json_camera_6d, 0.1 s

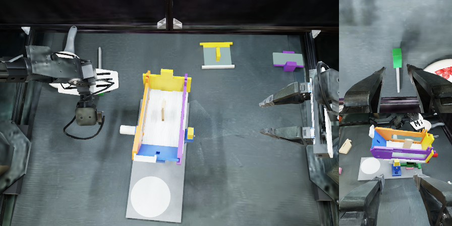R 179 9 594, -87 8 49, 11 -93 34, 45. L -202 -76 900, 0 10 99, -100 7 0, 32. Camera 868, -1 -35 -94
{"right": {"position": [0.179, 0.009, 0.594], "rotation": [-0.483, -0.351, -0.802, 0.106, -0.933, 0.344], "gripper": 0.045}, "left": {"position": [-0.202, -0.076, 0.900], "rotation": [0.074, 0.992, -0.104, -0.997, 0.074, -0.004], "gripper": 0.032}}

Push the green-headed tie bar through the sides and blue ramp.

{"right": {"position": [0.179, 0.009, 0.594], "rotation": [-0.483, -0.352, -0.801, 0.106, -0.932, 0.346], "gripper": 0.045}, "left": {"position": [-0.204, -0.075, 0.901], "rotation": [0.085, 0.990, -0.112, -0.996, 0.084, -0.010], "gripper": 0.032}}
